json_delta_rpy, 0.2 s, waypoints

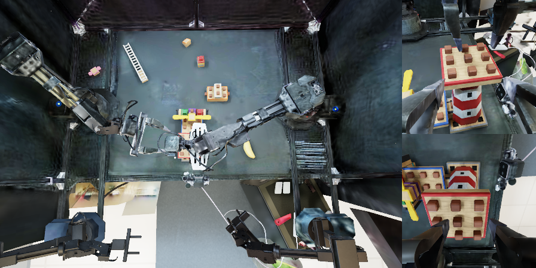R -213 17 219, 2 26 -97, -100 3 -1, 54. L -180 117 231, -21 -95 -22, -98 20 6, 65. Camera -310 -5 1035, 19 -1 -98, -1 -100 1

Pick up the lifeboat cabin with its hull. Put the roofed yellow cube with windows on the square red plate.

{"right": {"position": {"x": 8.3, "y": -3.1, "z": 41.7}, "rotation": {"roll": 3.0, "pitch": 1.4, "yaw": -1.4}}, "left": {"position": {"x": -3.9, "y": -3.1, "z": 3.7}, "rotation": {"roll": -0.4, "pitch": -0.1, "yaw": -0.2}}}
